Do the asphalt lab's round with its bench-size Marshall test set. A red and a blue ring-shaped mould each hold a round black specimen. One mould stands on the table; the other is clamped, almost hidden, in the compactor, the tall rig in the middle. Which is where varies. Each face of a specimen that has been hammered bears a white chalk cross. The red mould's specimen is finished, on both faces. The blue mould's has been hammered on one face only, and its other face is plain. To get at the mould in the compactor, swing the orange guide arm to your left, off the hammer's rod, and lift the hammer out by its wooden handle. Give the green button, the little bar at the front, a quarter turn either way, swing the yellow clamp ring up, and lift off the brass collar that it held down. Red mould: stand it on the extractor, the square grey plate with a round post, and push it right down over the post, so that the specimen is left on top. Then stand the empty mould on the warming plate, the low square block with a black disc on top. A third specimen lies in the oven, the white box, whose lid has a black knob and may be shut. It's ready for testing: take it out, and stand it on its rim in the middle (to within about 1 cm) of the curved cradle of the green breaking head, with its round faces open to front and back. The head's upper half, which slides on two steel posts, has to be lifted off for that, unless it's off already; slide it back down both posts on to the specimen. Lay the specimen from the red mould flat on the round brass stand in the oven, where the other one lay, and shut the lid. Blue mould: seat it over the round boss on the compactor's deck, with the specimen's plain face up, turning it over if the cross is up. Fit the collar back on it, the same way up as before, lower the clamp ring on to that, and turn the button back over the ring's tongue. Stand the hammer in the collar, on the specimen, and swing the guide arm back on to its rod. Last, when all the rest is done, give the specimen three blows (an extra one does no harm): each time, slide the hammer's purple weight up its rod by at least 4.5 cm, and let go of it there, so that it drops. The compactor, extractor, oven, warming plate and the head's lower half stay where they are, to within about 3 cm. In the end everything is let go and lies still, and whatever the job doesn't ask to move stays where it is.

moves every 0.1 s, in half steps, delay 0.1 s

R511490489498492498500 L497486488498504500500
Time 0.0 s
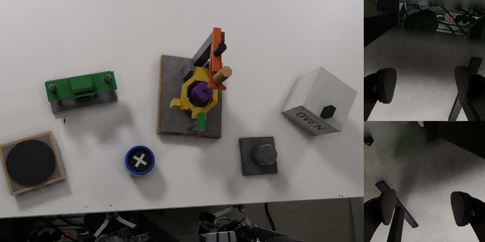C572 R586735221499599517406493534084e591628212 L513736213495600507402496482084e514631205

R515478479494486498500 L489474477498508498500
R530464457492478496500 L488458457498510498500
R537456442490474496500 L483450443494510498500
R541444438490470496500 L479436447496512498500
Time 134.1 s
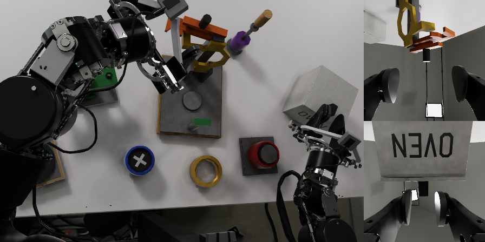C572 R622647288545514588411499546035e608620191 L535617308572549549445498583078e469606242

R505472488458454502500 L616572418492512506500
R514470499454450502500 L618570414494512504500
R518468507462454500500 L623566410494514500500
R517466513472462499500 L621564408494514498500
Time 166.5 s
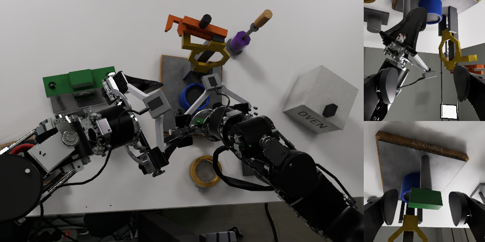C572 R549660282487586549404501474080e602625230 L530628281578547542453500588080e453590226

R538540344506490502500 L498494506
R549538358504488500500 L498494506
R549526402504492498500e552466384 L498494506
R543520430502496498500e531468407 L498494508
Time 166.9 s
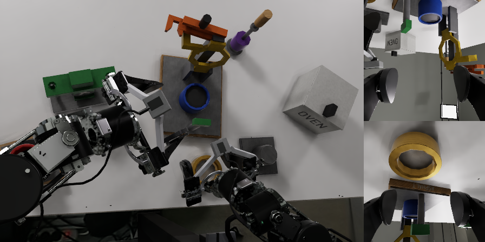C572 R555665260482581556406502467082e611624207 L530628281578547542453500588080e453589226

R530514453 L498494508
R520512465498498500500 L498496504
R511508479 L498498504
R509508484e499494482 L498498504
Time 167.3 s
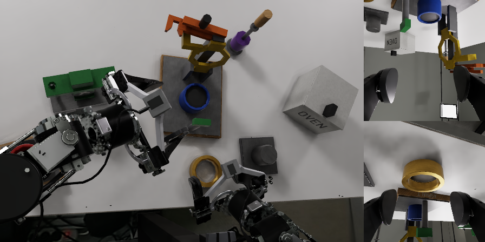C572 R558666255481579558405501467082e614621197 L530628281578546542453500588080e453589226

R505506488e495496484 L498496504
R505506488 L500496502
R500504490 L498496504
R500504490 L498498504
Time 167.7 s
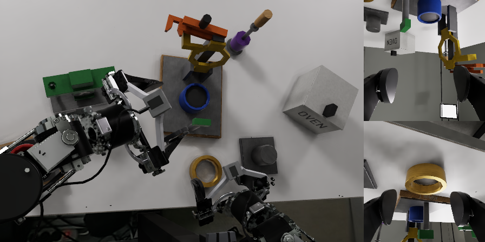C572 R560666254481580557406502467082e614620196 L530628281578546542453500588080e453589226

R500502492 L498498504
R500502492 L500496504
R500504492 L500496502
R500504492 L500496502
R500504492 L498498504
R500504492 L498498504
R500504492 L498498504
R500504492 L498498502
R492520504496498500500 L498496504
R481538515496496500500 L498498502
R485540511 L498498504
R494532502498500500500 L498498504
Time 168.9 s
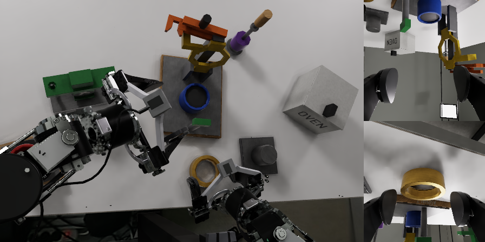C572 R557671257480580557406502465082e612621197 L530628281578546542453500588080e453589226

R500526492 L500496502
R500522494 L500496502
R500514496498500500471e490500492 L498498504
R500508494496500500471e492500490 L498498504
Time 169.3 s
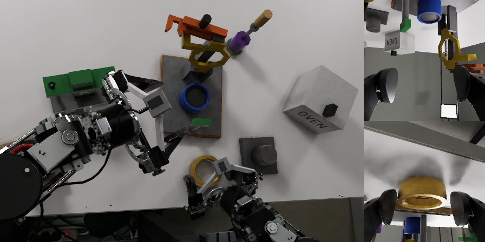C572 R557674257481580556406502466072e611622198 L530628281578546542453500588080e453589226

R498504492496500500482 L498496504
R498504492498498500484 L498496502
R498504492498498500484 L498498504
R498504492498498500484 L498498504
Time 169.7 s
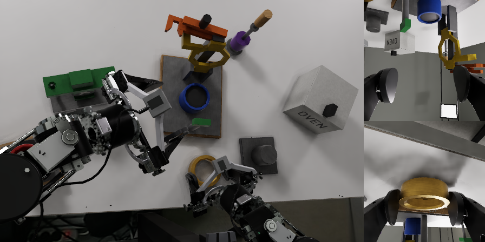C572 R557674257481580556406502466071e610622197 L530628281578546542453500588080e453589226

R498504492 L498498504
R498504490 L500496502
R500486496500500500490 L500496502
R502466502502500500490 L498496504
R500464504 L498498504
R496468506 L498498504
R498484500 L498498502
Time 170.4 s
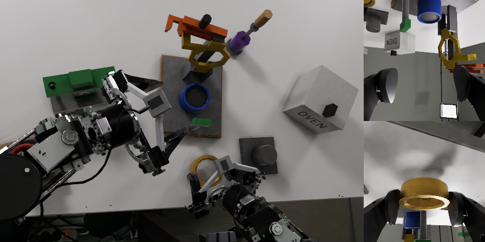C572 R557670257481581556406501466071e610622197 L530628281578546542453500588080e453589226

R498492502 L498496502
L498498502
L498498504
L498498504
L498498504
L498496504
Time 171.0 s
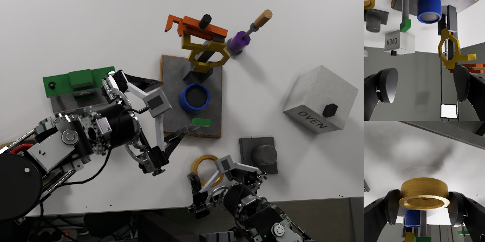C572 R557669257481581556406501466071e610622197 L530628281578546542453500588080e453589226

R500496502 L500496502
R500496502 L500496502
L498498502
L498498504
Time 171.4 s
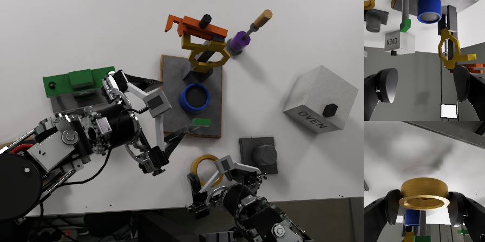C572 R557669257480580557406501466071e611622198 L530628281578546542453500588080e452588225

L498498504
L498498504
R513478521 L472498501500488500500
R528458539 L446496499500476500500
R547426572504502500490 L424502496498468502500
R558406591504504498490 L420504494498468502500
R555392611510508498490 L436506493498476504500
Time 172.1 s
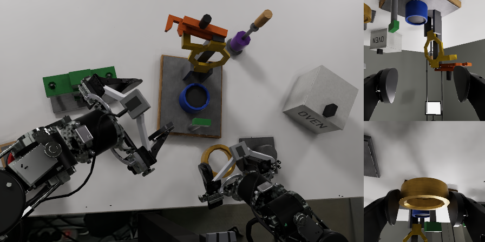C572 R564658266481582554406500467071e614623206 L519627282569545556437500578080e450583220

R548390620514510499490 L456506492498484504500
R512404631520514503490 L472502495498490502500
R479416637526520507490 L476504497498492500500
R419462600527520511490 L484502499
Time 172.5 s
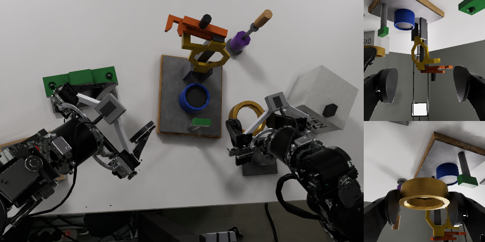C572 R568641289487576564403504476071e610625223 L513627281564546561431500572080e449578217

R375502560525516511490 L490502500
R387560515490504506490 L494500500
R428590500462500500490 L494500500
R475570511470504497490 L494500500
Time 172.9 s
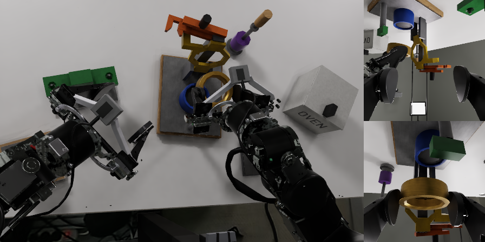C572 R551649296490576564402501483071e596627230 L513627281564546562431500572080e449577216

R493546514484504499490 L496500500
R492526508494502502490e503496512 L496502500
R494520502e508498510 L496500500
R496508502 L496500500
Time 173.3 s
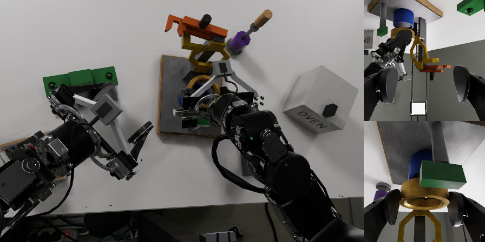C572 R549656297491580560401500485071e593627233 L513627281564546562430500572080e449577216

R502504500 L496500500
L494500500
L494500500
L496502500
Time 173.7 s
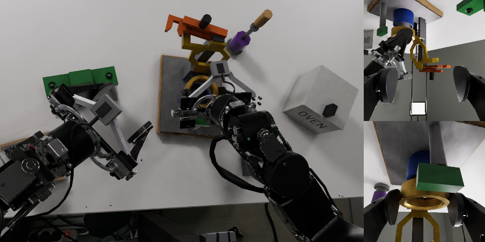C572 R550656297491580560401501485071e594627233 L512627281564546562430500572080e449577216

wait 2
R500506496506498502490
R498512490510498502490
R501518484508498500490
R499522486504500500490
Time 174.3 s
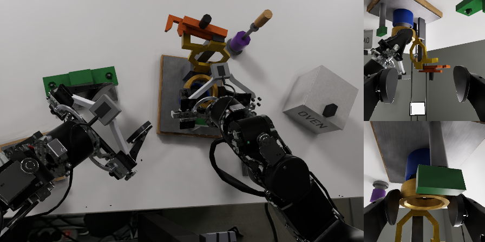C572 R549657297490576564401500484071e595627231 L512627281564546562430500572080e449577216

R498520494
R498520496500500500490
R496512504
R496506510
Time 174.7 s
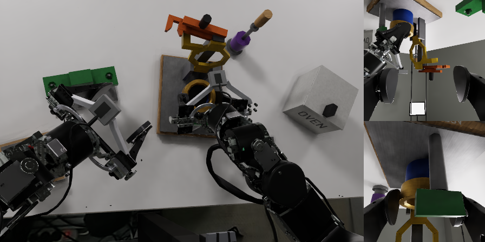C572 R549660297490576565401500485071e595628229 L512627281563546562430500572080e449577216

R498504508492500500490
R498506502486498499490
R500508498486500497490
R500510498488500497490
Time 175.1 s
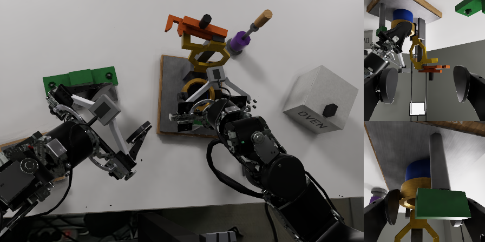C572 R549661297490579560401500484071e595627231 L512627281563546562430500572080e449577216

R500508496492500500490
R500508496
R500506496
R500506496
